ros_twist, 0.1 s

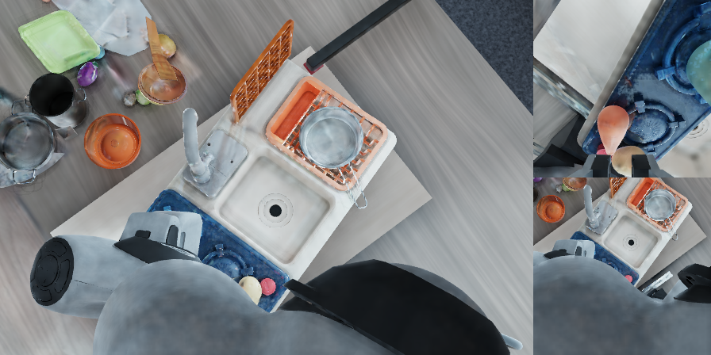R 194 63 182, -31 -30 -90, 71 -70 -1, 14. Camera 130 -9 1122, 14 -11 -98, -60 -80 0

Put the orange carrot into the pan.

twist: {linear: {x: -0.007, y: -0.005, z: -0.005}, angular: {x: 0.04, y: 0.04, z: 0.07}}
gripper: {position: 0.015}
